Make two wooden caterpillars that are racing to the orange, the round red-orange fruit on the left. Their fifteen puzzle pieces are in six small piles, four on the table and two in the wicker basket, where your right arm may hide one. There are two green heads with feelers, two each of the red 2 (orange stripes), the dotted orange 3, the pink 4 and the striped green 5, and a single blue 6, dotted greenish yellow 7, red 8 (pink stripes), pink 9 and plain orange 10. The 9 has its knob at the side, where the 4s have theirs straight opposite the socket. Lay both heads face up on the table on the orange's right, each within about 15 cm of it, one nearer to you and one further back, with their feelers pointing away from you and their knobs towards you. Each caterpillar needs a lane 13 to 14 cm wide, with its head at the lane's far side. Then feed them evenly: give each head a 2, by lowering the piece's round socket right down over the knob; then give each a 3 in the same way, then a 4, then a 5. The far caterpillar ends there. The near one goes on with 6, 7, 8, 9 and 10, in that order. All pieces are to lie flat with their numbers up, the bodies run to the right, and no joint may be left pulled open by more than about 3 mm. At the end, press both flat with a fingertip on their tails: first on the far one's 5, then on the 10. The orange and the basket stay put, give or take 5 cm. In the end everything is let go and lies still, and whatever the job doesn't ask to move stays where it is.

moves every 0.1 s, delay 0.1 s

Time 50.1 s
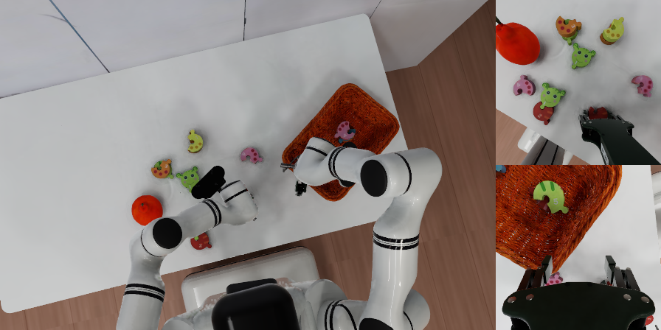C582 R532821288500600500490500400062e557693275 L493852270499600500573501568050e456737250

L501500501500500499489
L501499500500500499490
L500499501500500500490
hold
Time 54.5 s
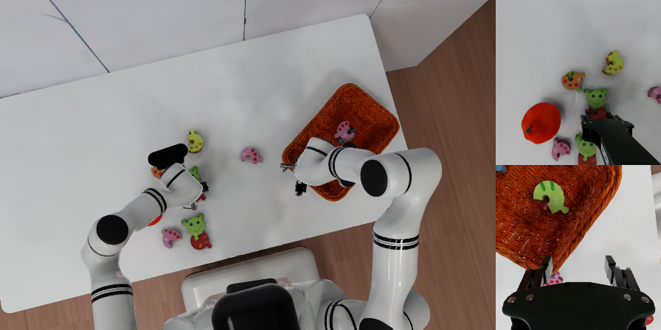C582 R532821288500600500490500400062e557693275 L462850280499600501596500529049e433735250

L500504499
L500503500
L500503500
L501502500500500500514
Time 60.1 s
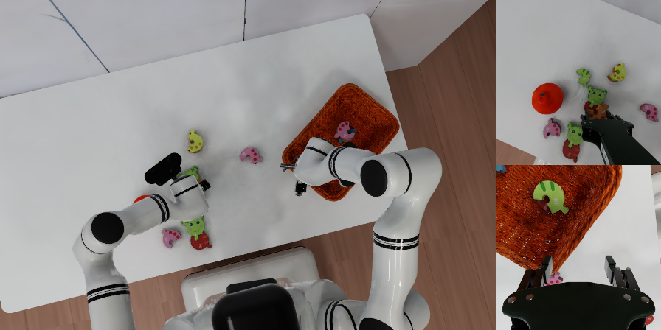C582 R532821288500600500490500400062e557693275 L467844278494599508578500562050e434728252

L512515493
L502509500
L503502500
L501499502
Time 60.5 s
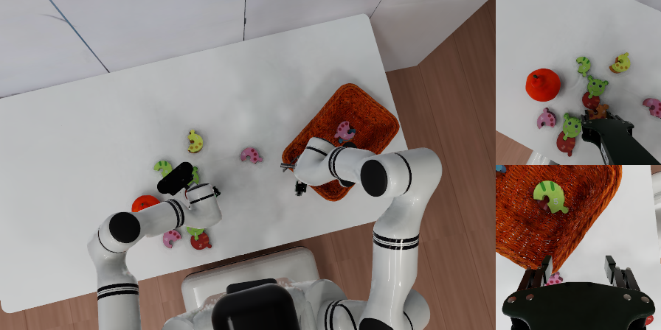C582 R532821288500600500490500400062e557693275 L470848275493599508578500562050e438731252

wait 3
L501500501
L501501500500498500490
hold
hold
L499501500
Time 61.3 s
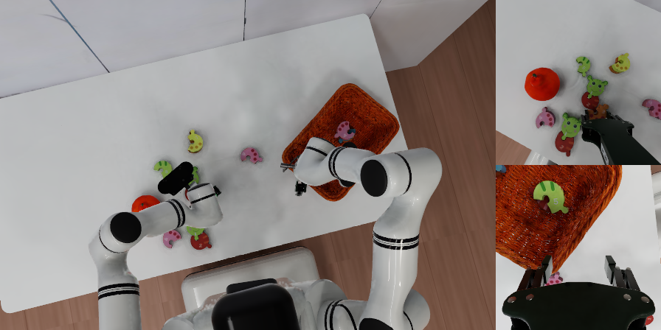C582 R532821288500600500490500400062e557693275 L470848276493599508577500563050e439732252

hold
hold
L500502499
L500502499
L500502499
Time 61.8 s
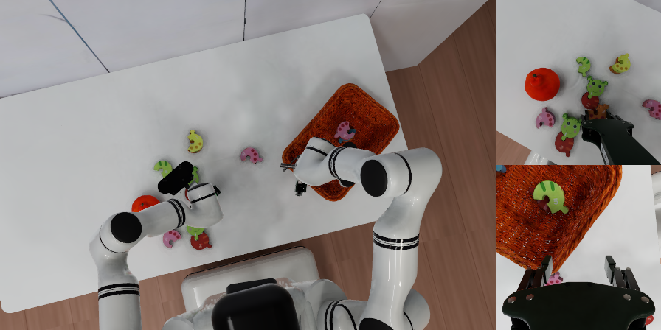C582 R532821288500600500490500400062e557693275 L470848276493599508577500564050e439732252

L500503499
L500503499
L500503499
L499504499
L500504499
L500503499
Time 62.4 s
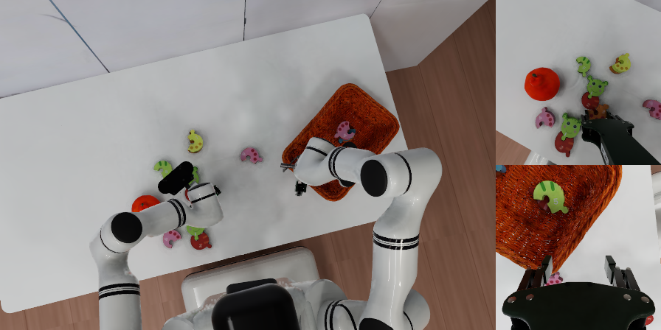C582 R532821288500600500490500400062e557693275 L470848276493599508577500564050e439732252

L499503499
L499503499
L499503499
L499503499
L499503499
L499503499
L499503499
L499503499
L499503499
L499503499
L499503499
L499499499
L499495499
L499497500
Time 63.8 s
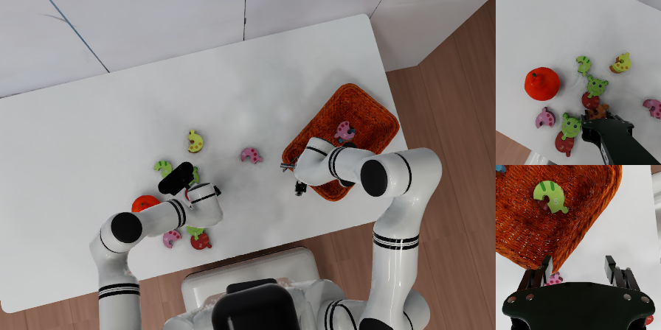C582 R532821288500600500490500400062e557693275 L470848275493599508577500563050e439732252

L499500502501501500490
hold
L500501501
L499502501
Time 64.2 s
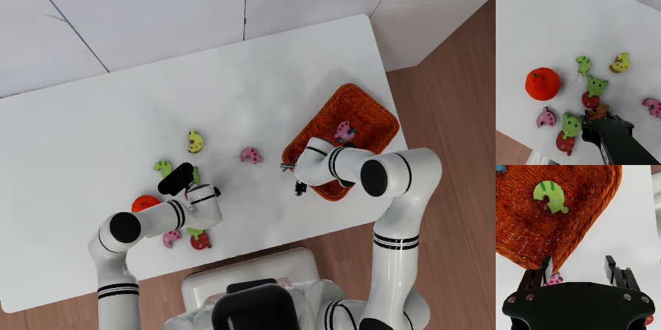C582 R532821288500600500490500400062e557693275 L470848275493599508578500563050e438732252

L499502501
L500502501
L500502501
L500502501
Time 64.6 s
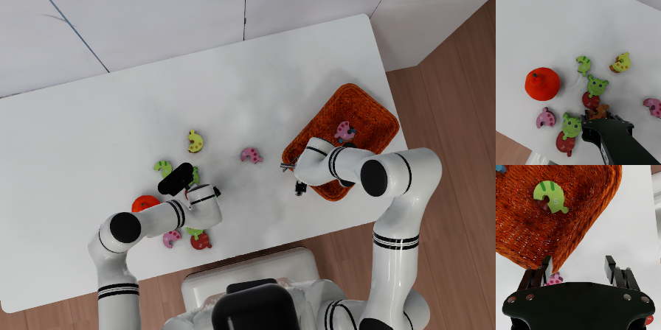C582 R532821288500600500490500400062e557693275 L470848275493599508578500563050e438732252

L500502501
L499503501
L499503501
L499503500
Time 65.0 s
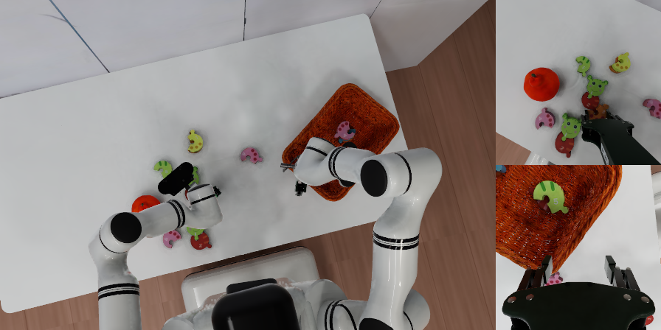C582 R532821288500600500490500400062e557693275 L470849275493599508578500563050e438732252

hold
hold
hold
L500502501
L500504500
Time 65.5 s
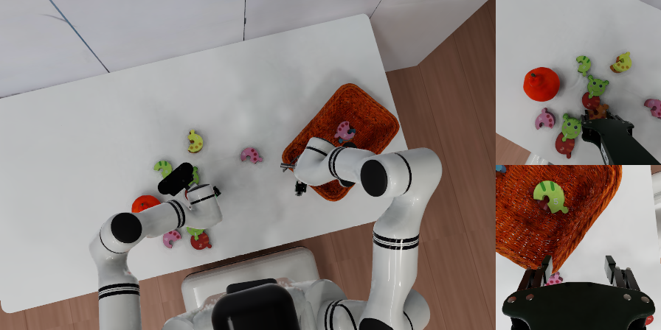C582 R532821288500600500490500400062e557693275 L470850276493599508578500563050e439733251

L500504500
L500504500
L500504501
L500503501
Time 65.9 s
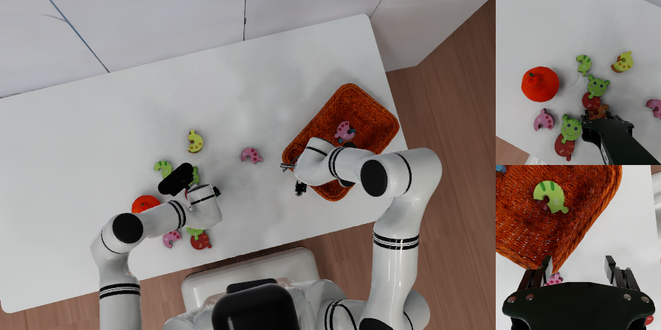C582 R532821288500600500490500400062e557693275 L470851276493599508578500563050e439734251

L500502500500501500514
L500501500500501500505
hold
hold
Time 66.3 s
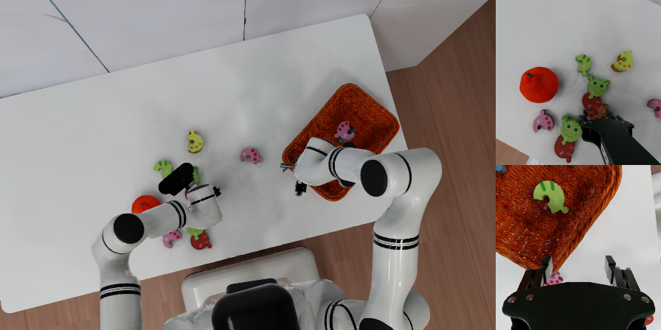C582 R532821288500600500490500400062e557693275 L470852276493599508578500562055e439734251

hold
hold
R506500502 L500499500
R512500504500500501500 L500498501
R521501508500500507500 L500495501
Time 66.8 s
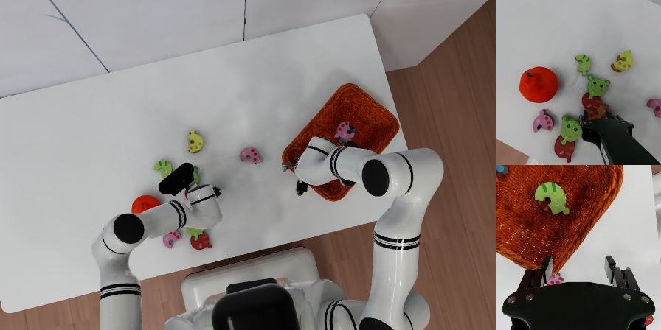C582 R534821289499600500491500400062e562693275 L470852276493599508579500562055e439734251

R527501511501500512500 L500493502
R536502513501503514500 L499491502
R536503513501503517500 L499490501
R538512514500505518500 L499485502500496500500
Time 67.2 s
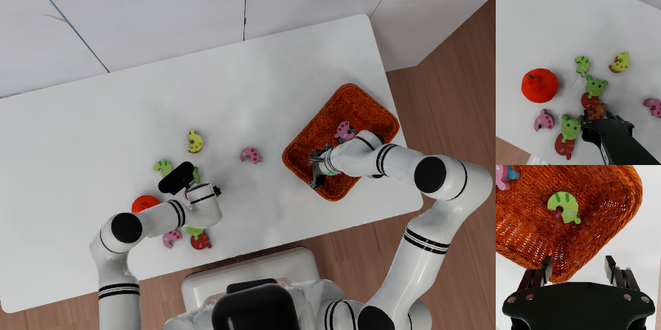C582 R542821295476597503497502400062e584700270 L470849276494599509579500562055e438732252

R540521509499506517500 L499480502500493500500
R530531500498505514500 L501482500500482499500
R518536495497504512500 L504486496500471497500
R503530493497503508500 L507489495499467496508
